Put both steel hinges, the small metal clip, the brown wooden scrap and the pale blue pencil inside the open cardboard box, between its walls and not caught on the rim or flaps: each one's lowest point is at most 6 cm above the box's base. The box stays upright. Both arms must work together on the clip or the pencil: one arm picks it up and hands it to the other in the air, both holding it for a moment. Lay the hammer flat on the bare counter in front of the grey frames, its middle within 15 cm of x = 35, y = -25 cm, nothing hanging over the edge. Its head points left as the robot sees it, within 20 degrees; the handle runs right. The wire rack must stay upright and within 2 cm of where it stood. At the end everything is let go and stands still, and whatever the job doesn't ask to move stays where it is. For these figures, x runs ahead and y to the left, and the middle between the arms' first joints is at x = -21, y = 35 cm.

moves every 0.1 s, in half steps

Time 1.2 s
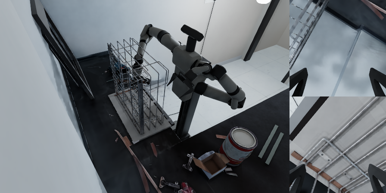C544 R485729504503600503473504404089e510639581 L537649407429561463567541438089e637678420

R530516511503502490500 L511510470501510507495
R557534525507506479500 L525520439504520514495
R593550547511512467491 L534554414520518517490
R604554559513518462492 L532580413529518518493e490568528
R602546581515528463488 L519606422538510513490e479568523
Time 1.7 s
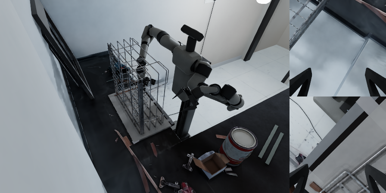C544 R504738513526596509467517407079e513639583 L542663391419556485552557436076e637687425

R592538596516536465493e532464512 L504598428538502513494
R557518616521548477488e547440514 L485606442540498510492
R510498623523554492492 L474614446545496505495
R459484621526558507488 L461612454543492500492
R455488628529560509493 L452608454543488496495
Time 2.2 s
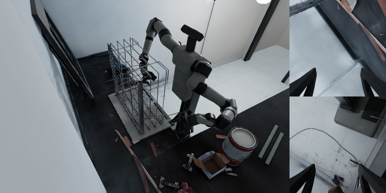C544 R514740540545589509436539434059e523627586 L535692378417555504550579464062e632696424

R442492623527558512490 L442606465541488490492
R435494619528556515494 L437608465539486487495e465502463
R422500615526556518489 L433604474534486477491e461492454
R411502605525556522493 L432604475534484470494
R394508589522556523489 L442598481530486459493
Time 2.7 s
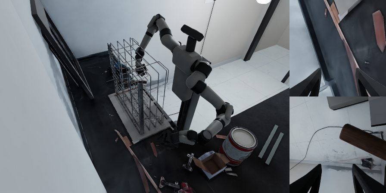C544 R496740568537592509409538483042e527622586 L519721373427566516567574500049e623694415

R383514567520556522493 L453594486528486451500
R368518537515552524492 L469574495525486448500
R370520520510552523500 L481556501522488446500
R367518507506552523500 L495540506519490447500
R366514502505554525500 L502530510518492448500
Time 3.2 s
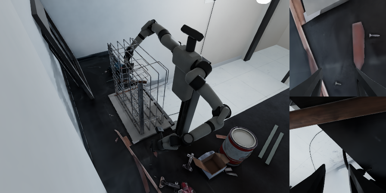C544 R466742577522597506406520529033e517631584 L513739375458587527591537520046e612685403

R370512490500554525500 L507520513514494456500
R374512486499556524500 L507514513512496461500
R387510483496556520500 L507510513510498469500
R399510481495552518500 L506510510508498472500e468470483
R422508481494546515500 L503506504504498484500e480464483
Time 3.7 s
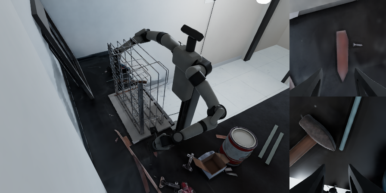C544 R432743575500600499432501573033e503647576 L515744380489592537597502524046e602680399

R436508480493542512500 L502496496
R453506486495534509500 L501492485
R463506489495526509500 L501500494
R481506492496514503500 L502504496e499482493
R496504500 L502504496e499482493
